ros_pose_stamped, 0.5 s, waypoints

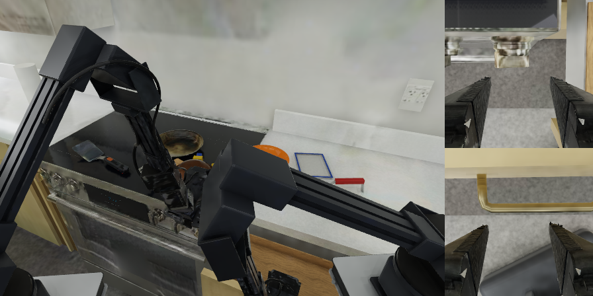R 72 -107 -105, 34 -13 -93, -46 -89 -4, 54. L 318 42 -3, 38 -19 -91, -45 -89 0, 53. Camera -186 16 596, 84 -6 -54, -8 -100 0
right_pose: {position: {x: 0.0723, y: -0.1070, z: -0.1050}, orientation: {x: 0.954, y: -0.235, z: 0.183, w: 0.025}}
right_gripper: {position: 0.0544}
left_pose: {position: {x: 0.3181, y: 0.0425, z: -0.0031}, orientation: {x: 0.949, y: -0.228, z: 0.210, w: 0.050}}
left_gripper: {position: 0.0529}

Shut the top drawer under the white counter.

right_pose: {position: {x: 0.0806, y: -0.1327, z: -0.1051}, orientation: {x: 0.954, y: -0.233, z: 0.182, w: 0.046}}
left_pose: {position: {x: 0.3182, y: 0.0424, z: -0.0030}, orientation: {x: 0.949, y: -0.228, z: 0.211, w: 0.050}}
left_gripper: {position: 0.0543}
